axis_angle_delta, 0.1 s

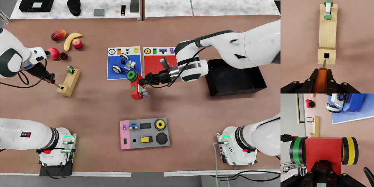R 311 18 165, -2 90 -43, 1 -43 -90, 19. L 312 550 190, -5 0 -100, -20 -98 1, 21. Camera -56 18 936, 36 1 -93, 0 -100 -2

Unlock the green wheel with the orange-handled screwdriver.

right position: 0.0 0.0 0.0; rotation: 0.43 -0.89 0.17 0.1; gripper: 0.0
left position: 0.4 -0.4 -0.1; rotation: -0.38 -0.61 -0.69 1.2; gripper: 0.0
